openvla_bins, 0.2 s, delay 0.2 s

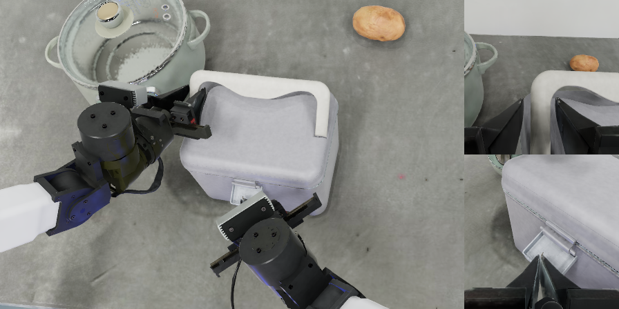R 20 74 766, -33 -42 84, 84 -54 6, 0. L -58 -91 791, 53 -62 58, 82 20 -54, 29. Camera 818, -22 -43 -88

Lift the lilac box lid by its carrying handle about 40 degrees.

133 124 109 136 124 128 0 129 128 128 128 129 128 0
